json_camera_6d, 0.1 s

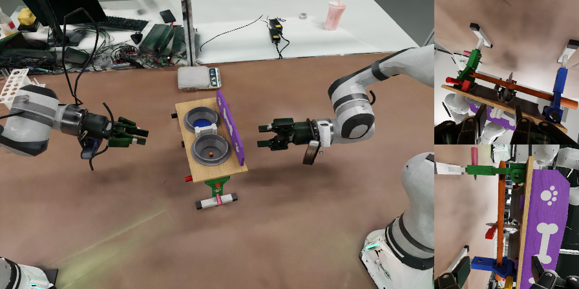R 135 -25 903, -100 9 2, -7 -55 -84, 80. L -230 -22 867, 95 22 22, -6 -56 83, 40. Camera 857, 0 -62 -79
{"right": {"position": [0.135, -0.025, 0.903], "rotation": [0.062, 0.833, -0.550, -0.070, -0.546, -0.835], "gripper": 0.080}, "left": {"position": [-0.230, -0.022, 0.867], "rotation": [-0.304, 0.798, 0.520, -0.061, -0.561, 0.825], "gripper": 0.040}}

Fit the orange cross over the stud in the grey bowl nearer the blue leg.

{"right": {"position": [0.166, -0.037, 0.886], "rotation": [0.179, 0.818, -0.547, -0.191, -0.516, -0.835], "gripper": 0.080}, "left": {"position": [-0.276, -0.028, 0.862], "rotation": [-0.376, 0.725, 0.577, 0.022, -0.615, 0.788], "gripper": 0.040}}
